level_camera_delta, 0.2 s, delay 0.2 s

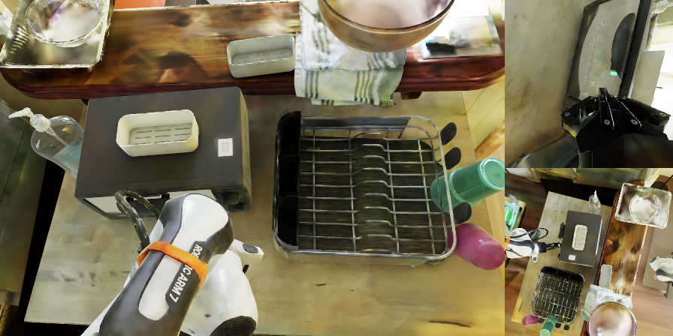R -192 719 257, -34 57 75, -23 -82 53, 0. Camera 871, -9 91 41, 99 10 0

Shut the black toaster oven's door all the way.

R516480464500490500540
